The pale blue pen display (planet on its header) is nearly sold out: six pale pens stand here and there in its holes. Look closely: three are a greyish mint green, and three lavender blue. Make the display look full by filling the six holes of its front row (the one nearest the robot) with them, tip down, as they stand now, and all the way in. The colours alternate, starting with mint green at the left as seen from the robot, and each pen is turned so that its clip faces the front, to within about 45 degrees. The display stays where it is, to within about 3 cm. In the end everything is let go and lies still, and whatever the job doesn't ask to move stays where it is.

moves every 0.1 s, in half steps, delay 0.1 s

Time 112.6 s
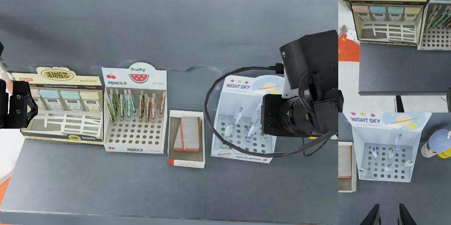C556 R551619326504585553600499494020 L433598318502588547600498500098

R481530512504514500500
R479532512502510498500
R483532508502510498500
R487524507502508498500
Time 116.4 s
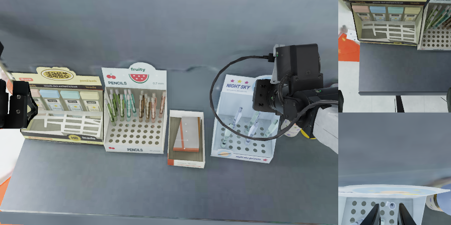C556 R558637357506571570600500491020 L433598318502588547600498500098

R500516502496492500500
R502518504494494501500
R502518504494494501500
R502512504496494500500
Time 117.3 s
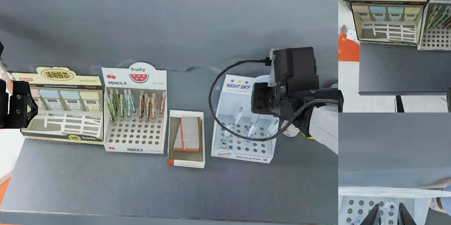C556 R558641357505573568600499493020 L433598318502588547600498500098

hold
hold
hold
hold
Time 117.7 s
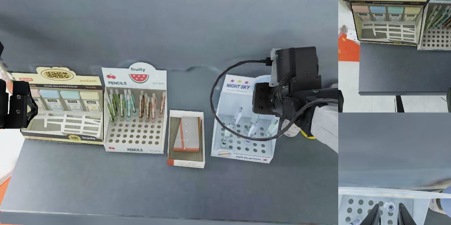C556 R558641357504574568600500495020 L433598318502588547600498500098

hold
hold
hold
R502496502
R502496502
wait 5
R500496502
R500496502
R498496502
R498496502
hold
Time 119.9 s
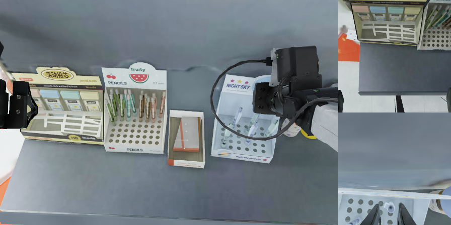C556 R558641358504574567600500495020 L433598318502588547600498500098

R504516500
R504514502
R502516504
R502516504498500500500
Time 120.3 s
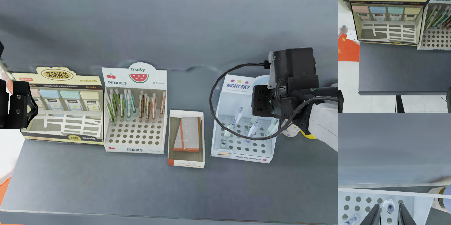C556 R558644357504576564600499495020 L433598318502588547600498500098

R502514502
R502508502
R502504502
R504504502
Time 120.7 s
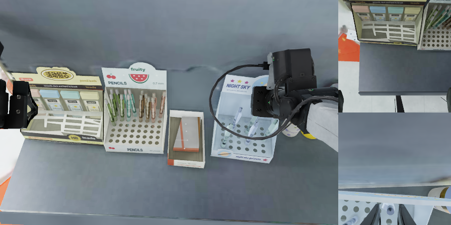C556 R558646357504577564600499495020 L433598318502588547600498500098

R504504502
R502504502
hold
R500504498
hold
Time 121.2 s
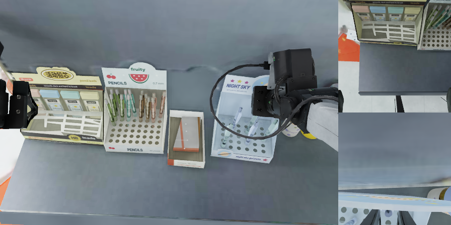C556 R559646358504577564600499494020 L433598318502588547600498500098

R500504498
R500504496
R500504496
R500504496
R500504496
R500504496
R500504496
R500504496
R500504498
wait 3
R500500500500500500480
R500500500500500500480
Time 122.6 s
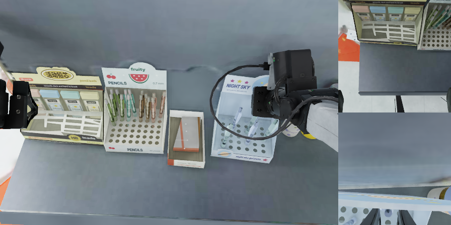C556 R559646358504577564600499494014 L433598318502588547600498500098

R500488498502500500491
R500478498506500501491
R500466496508500501491
R501454492510500501491
R501440490512500501491
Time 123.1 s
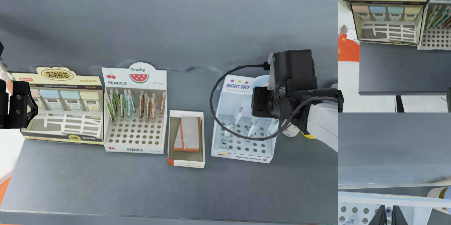C556 R559646358504577564600499495009 L433598318502588547600498500098

R501434486512500501491
R502432484514500501491
R502430484514500503491
R502432480514500503491
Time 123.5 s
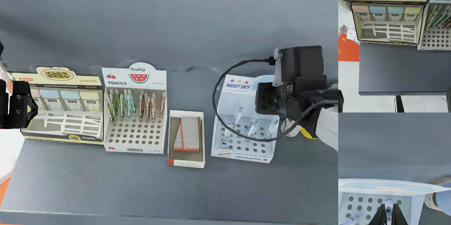C556 R559638356504573568600500495009 L433598318502588547600498500098

R502436480512500501491
R499412486508490499491
R497388492504482498491
R495374507512468497491
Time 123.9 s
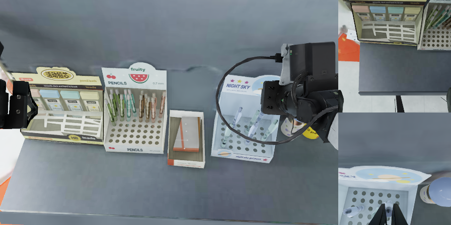C556 R559631351503573568600500497009 L433598318502588547600498500098

R493378515520458496491
R490410501515452492491
R486424497513446493491
R485430489513444493491
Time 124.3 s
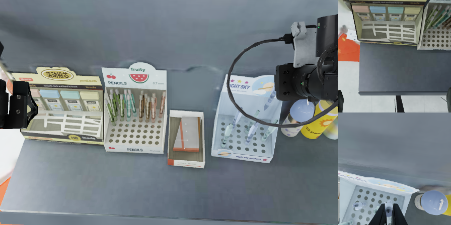C556 R560619352494572569599498511009 L433598318502588547600498500098

R486434485513444493491
R486444477513442493491
R485446473515442492491
R485450469515442492491
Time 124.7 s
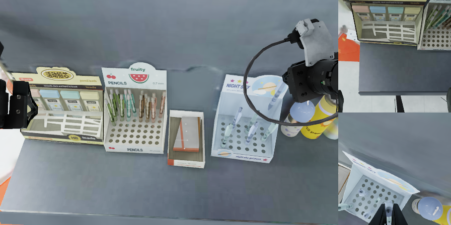C556 R560615349477572565592495538009 L433598318502588547600498500098

R487450465517442492491
R488452463517442492491
R488458461517440490491
R488462463519440490491
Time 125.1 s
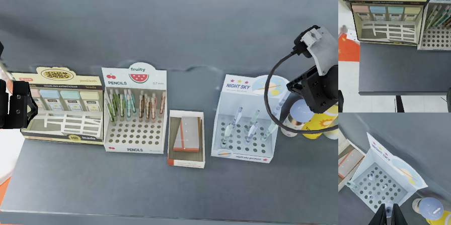C556 R561613342463574557579493561009 L433598318502588547600498500098

R489468465519440492491
R491478469517442492491
R491484475517442492491
R492488481517442490491
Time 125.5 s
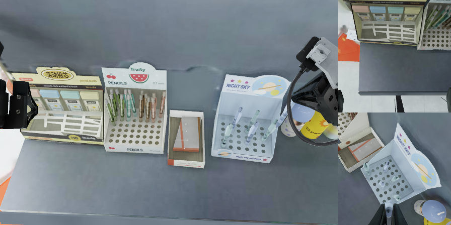C556 R560613335453574548562490578009 L433598318502588547600498500098

R492492485517442490491
R493498493517444490491
R494504499517444492491
R494514503517446492491
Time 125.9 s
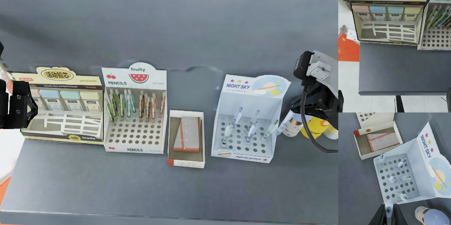C556 R560616330444577532535487593009 L433598318502588547600498500098

R494522505515446492491
R494534505513454493491
R497540506514462495491
R496542500510470495491
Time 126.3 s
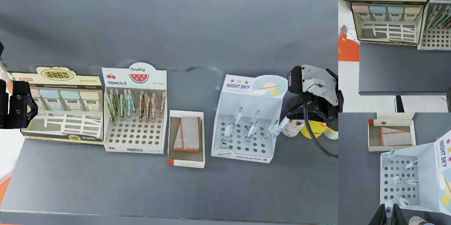C556 R560622331441578521513483598009 L433598318502588547600498500098

R498544496504478496491
R498540496502482498491
R496532496500486498491
R496524496500488498491
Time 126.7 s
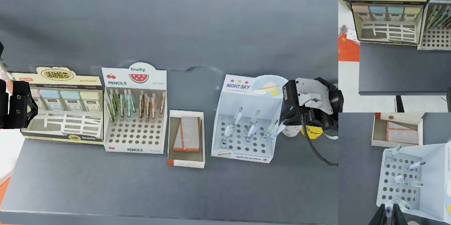C556 R560629331440578517500479598009 L433598318502588547600498500098

R496522498496492500491
R494520501494494501491
R494522501492496501491
R494522501492498503491
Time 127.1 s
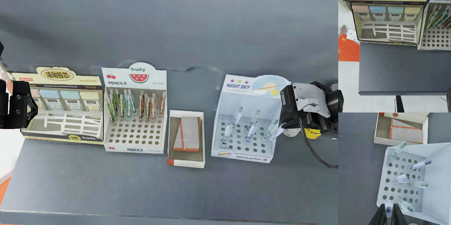C556 R561632331440579514497480598009 L433598318502588547600498500098

R494518501492498503491
R494514499494498503491
R494508499
R492502499
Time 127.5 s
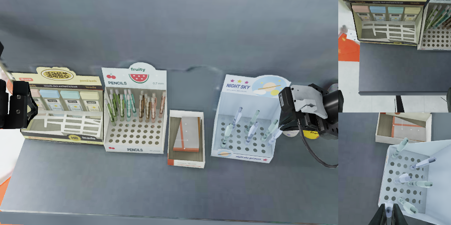C556 R561635331440579512496482598009 L433598318502588547600498500098

R494502499
R494502499
R494502499
R494500499
R496500498
hold
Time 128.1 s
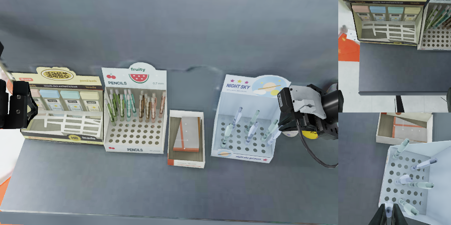C556 R560635331440579511496483598009 L433598318502588547600498500098

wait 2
R494500497498498500491
R491502495496498500491
R494506499
R498510502
R500510502
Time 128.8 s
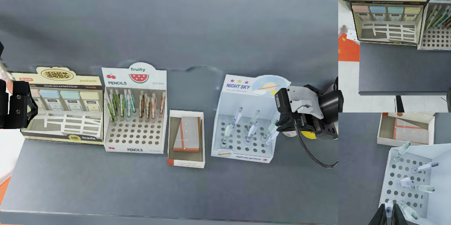C556 R559636331439579510495484598009 L433598318502588547600498500098

R500508500
R500504500
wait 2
R500506502496500500491
R502510502
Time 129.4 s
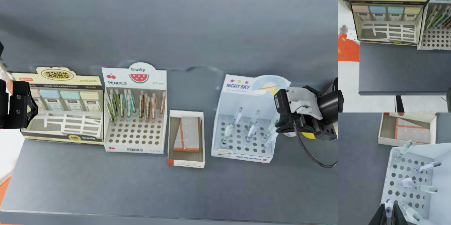C556 R559637331439579509494485599009 L433598318502588547600498500098

R502514502494500501491
R502512502
R502514502494500501491
R502516502494500501491
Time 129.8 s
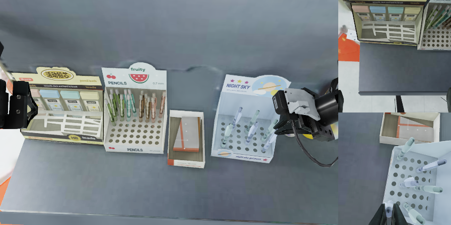C556 R559639331438579506495488599009 L433598318502588547600498500098

R505514506
R509510507498502500491
R511508507
R511510509
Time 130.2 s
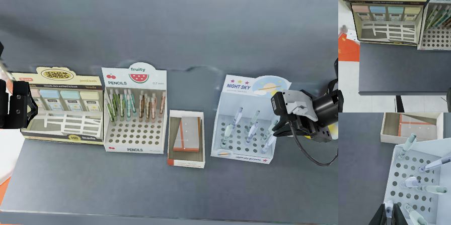C556 R559641331438578504495491599009 L433598318502588547600498500098

R511512509500504500491
R511514509
R509514507498502500491
R509514505496502500491
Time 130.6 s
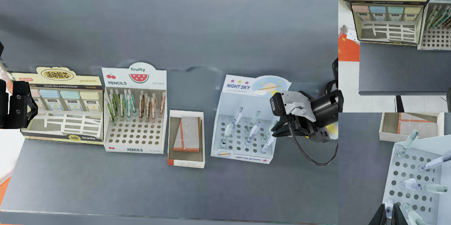C556 R559643332438578503495491599009 L433598318502588547600498500098

R508514503496502500491
R509510505496502500491
R508508503
R509508505498502500491
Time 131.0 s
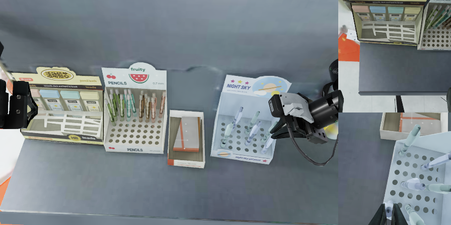C556 R559646333437578501495494600009 L433598318502588547600498500098

R508510503496502500491
R500500500500500500491
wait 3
R502500500500500500514
R502500500500500500508
R502482496504502500505
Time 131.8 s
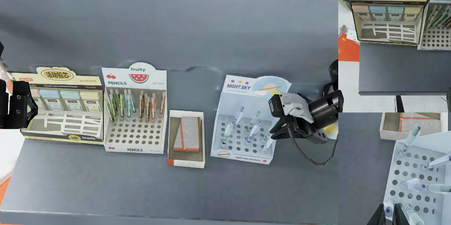C556 R559646333437578501495494600011 L433598318502588547600498500098

R501464492510500497500
R499442490516500496500
R499422488523500494500
R496438502520510496500
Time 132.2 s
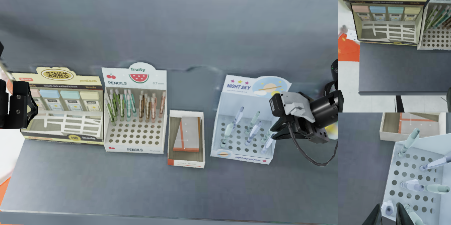C556 R559643332438578504495491599017 L433598318502588547600498500098

R496462518512518499500
R489482529500530504500
R483484534495540509500
R477480536493546511500
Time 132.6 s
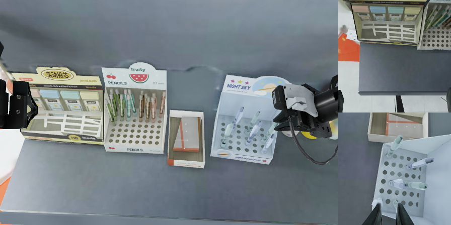C556 R559639336440579514502484599017 L433598318502588547600498500098

R475476537491550511500
R475476535491552513500
R477478530491550513500
R484480518489540511500
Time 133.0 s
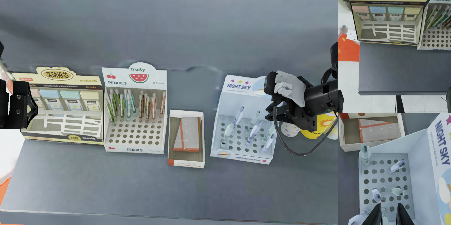C556 R556640344442577527524485596017 L433598318502588547600498500098

R487482513489538509500
R491482515493538507500
R493482513494536505500
R496486504494526503500
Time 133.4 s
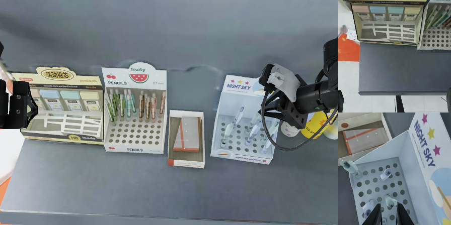C556 R554641347443575533541492591017 L433598318502588547600498500098

R500490502494516501500
R502494502496510500500
R500498504498506498500
R500498504
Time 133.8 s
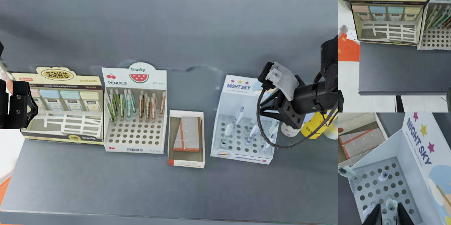C556 R553641347445576534548495588017 L433598318502588547600498500098

hold
hold
R500498504
R500496504
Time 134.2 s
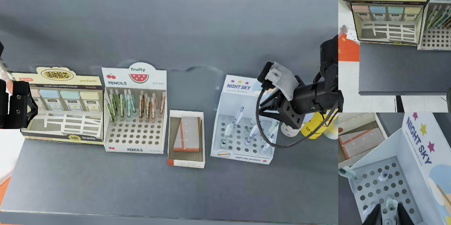C556 R553641347445576534549496587017 L433598318502588547600498500098

R500496502
R502496502
R500496502
R500496502
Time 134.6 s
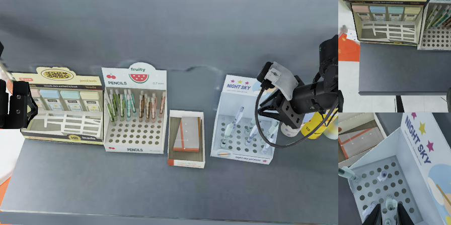C556 R553642348446577534549496587017 L433598318502588547600498500098

R500496500
R500496500
R500496500
R500496500
R500496500
hold
hold
R500496500
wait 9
R500504502498500500500
R498512502
R498518502496500500500
R496522502494500501500
R496528498490500501500
R498534500488500501500
R498538500488500501500
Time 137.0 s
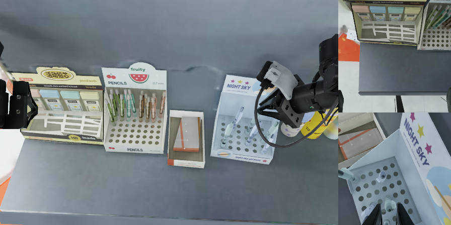C556 R553641348446577535549495587017 L433598318502588547600498500098

R498536500490500501500
R498528500490500501500
R498526498492500501500
R498526498492500501500
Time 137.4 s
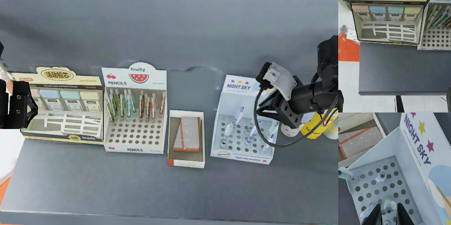C556 R553643348446577534549496587017 L433598318502588547600498500098

R500526498490500501500
R500526498490500501500
R500522498492500501500
R500512498
R500504498
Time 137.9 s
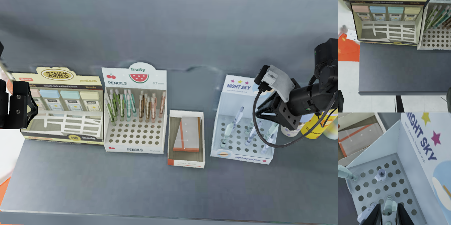C556 R553646348446578532549499587017 L433598318502588547600498500098

hold
hold
hold
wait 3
R500500502500500500482
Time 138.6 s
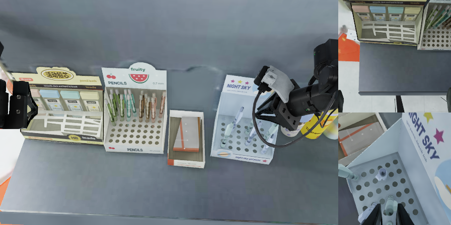C556 R553646348445578531549500587017 L433598318502588547600498500098

R500500502500500500482
R500488500504500500491
R500478500506500499491
R504468498508502499491
R508456495512502499491
R507440489514502499491
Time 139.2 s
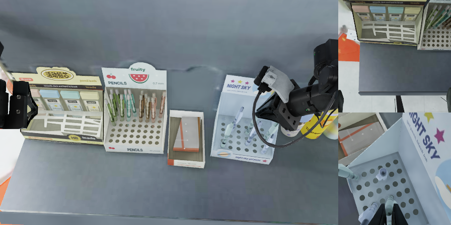C556 R553646348445578531549500587009 L433598318502588547600498500098

R507428487518502498491
R507424485520504498491
R509424485520504498491
R508430481516504498491
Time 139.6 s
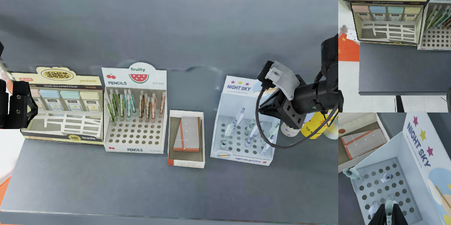C556 R553638346446577535549495587009 L433598318502588547600498500098

R508436479516504498491
R507418487510512501491
R507396493504522504491
R510396503507536505491
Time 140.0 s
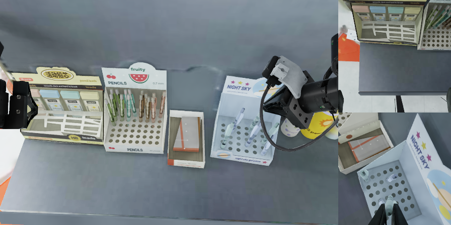C556 R553630342447576537551493586009 L433598318502588547600498500098

R511406507509548505491
R508426499507554505491
R506436501505558508491
R510450497501560510491
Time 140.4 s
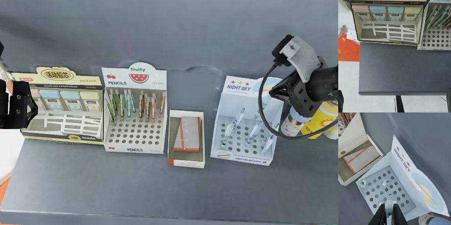C556 R553617343454574550567492574009 L433598318502588547600498500098

R511466493497562510491
R513478489495562511491
R515480488495564511491
R519482486497564510491
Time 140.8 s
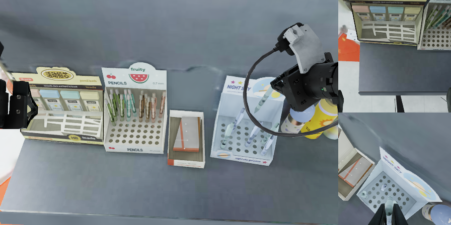C556 R552612343466572560585496553009 L433598318502588547600498500098

R521482486501566510491
R523484486501566508491
R525484484501566508491
R527486483501566508491
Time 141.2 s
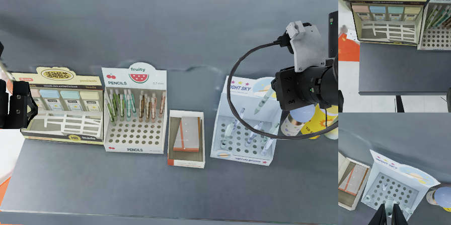C556 R551610341480573566596501528009 L433598318502588547600498500098

R528488481503566508491
R530492477503566510491
R530492477503568510491
R532494475503568508491
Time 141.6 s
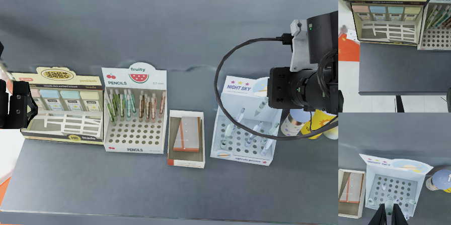C556 R551609339494573568600504505009 L433598318502588547600498500098

R530492477505568508491
R530488483507568507491
R529484487509568509491
R527482493511568509491
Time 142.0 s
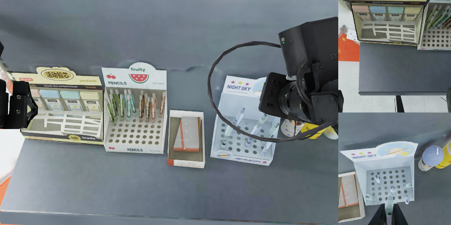C556 R553612334512577563596507473009 L433598318502588547600498500098

R526480495513568509491
R524482498515568509491
R522484498515568509491
R522488500515566509491
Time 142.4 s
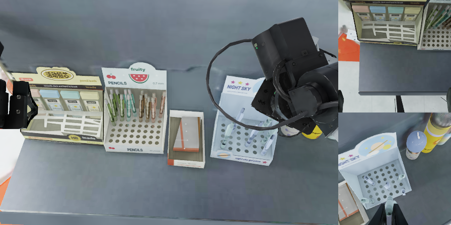C556 R554614331528579554584508446009 L433598318502588547600498500098

R520490502517566508491
R517494504517566508491
R515496507517564508491
R513500509517564508491
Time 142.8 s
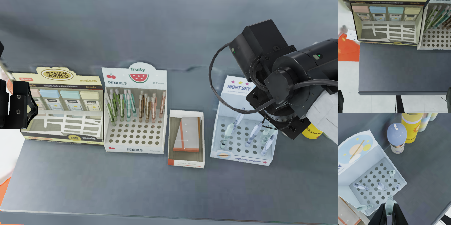C556 R555616330539581544567508426009 L433598318502588547600498500098

R513504509517564508491
R511512511517562506491
R509520511517562506491
R509532511517554506491
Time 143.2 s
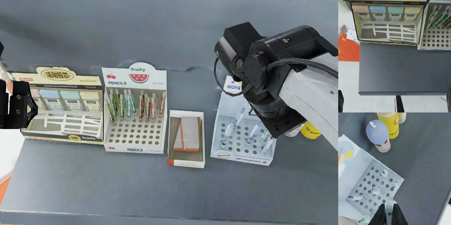C556 R555621330548583529538510408009 L433598318502588547600498500098

R509536509517544504491
R513536505512534503491
R512538501508528501491
R512536501504522500491
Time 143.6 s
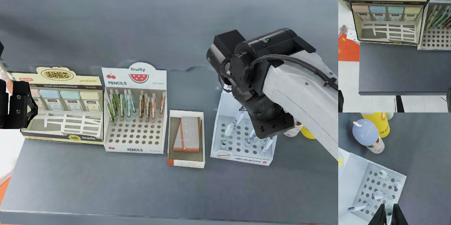C556 R555627331551583522519515403009 L433598318502588547600498500098

R512532499504518500491
R512520501504514498491
R512518501502510496491
R512518503499506494491
